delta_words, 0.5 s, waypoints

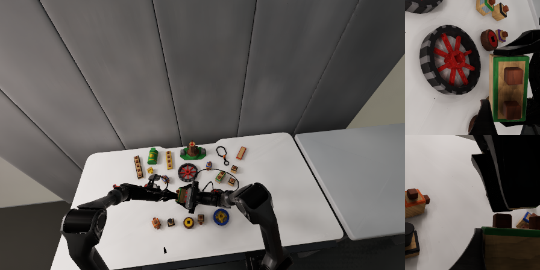R -128 895 387, -91 33 25, 16 -29 94, 63. L -163 875 378, 80 57 17, 60 -74 -32, 45. Camera 1007, -2 76 65, 100 3 0

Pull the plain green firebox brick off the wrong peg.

R right 0 close 40 L right 6 down 3 away 2 tipright 1 open 1
